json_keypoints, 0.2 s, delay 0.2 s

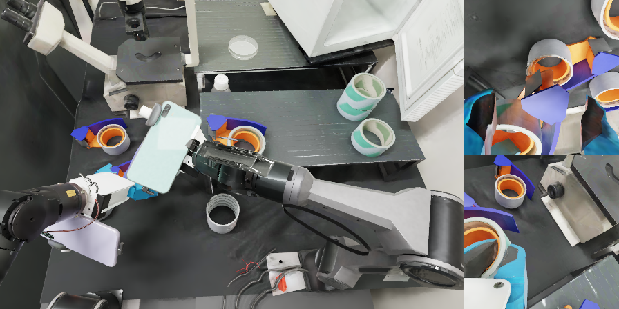R 321 65 163, 63 41 -66, 74 -56 36, 16. L 262 155 127, 46 -23 -86, 47 88 2, 81. Camera -3 5 714, 45 -14 -88, -18 -98 7
{"right": {"points": [244.9, 16.1, 242.1, 307.4, 75.6, 156.8, 334.0, 55.4, 169.7]}, "left": {"points": [207.4, 182.5, 230.6, 285.8, 200.0, 128.1, 238.3, 110.6, 126.4]}}

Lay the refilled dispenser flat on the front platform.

{"right": {"points": [243.7, 16.9, 245.1, 312.3, 74.0, 164.3, 327.3, 62.8, 171.6]}, "left": {"points": [192.8, 190.1, 223.8, 269.7, 209.0, 120.1, 221.7, 118.7, 118.4]}}
